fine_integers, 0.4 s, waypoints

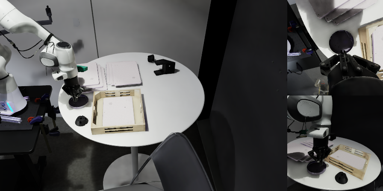R 439 -116 60, 1 -2 -100, 97 -25 1, 7. Camera 828 -1202 1006, 0 76 -65, 100 0 0
43867,-11554,5988,24639,19125,-125,739

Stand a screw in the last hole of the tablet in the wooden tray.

42437,-11123,5552,24673,19419,-92,777
